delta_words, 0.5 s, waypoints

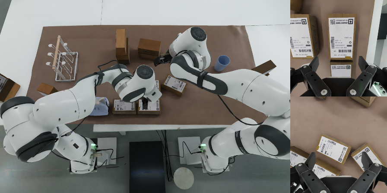R 85 890 556, -35 92 18, 89 26 38, 88. L -12 997 380, -2 100 2, -1 2 -100, 88. Camera 1135, -1 93 37, 100 1 0

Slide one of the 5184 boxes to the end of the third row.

R right 55 down 67 near 24 tipaway 7 ccw 18 tipright 19 L left 4 up 10 near 10 tipnear 2 cw 1 tipright 1 open 1
